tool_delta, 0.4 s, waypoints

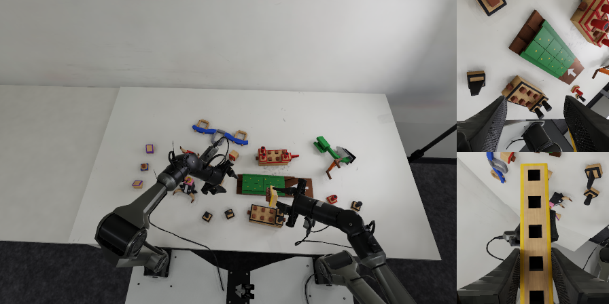R 141 747 257, -75 45 49, -27 46 -84, 31. L -5 839 336, 58 82 5, 66 -50 56, 60. Camera 996, -1 88 48, 100 1 0

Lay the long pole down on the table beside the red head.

R500504500498499501469 L417538462479469473499
